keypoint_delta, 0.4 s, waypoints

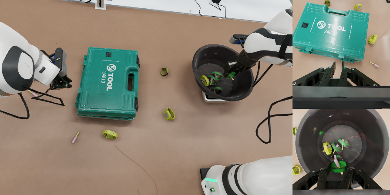R 540 688 490, 1 100 -1, 98 -1 22, 51. L -173 725 382, 45 89 2, 17 -6 -98, 23. Camera 851, 18 89 43, 98 -20 0

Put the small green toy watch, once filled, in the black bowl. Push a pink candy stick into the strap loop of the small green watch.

R548570508540500508460501495 L437520507419527492455516500
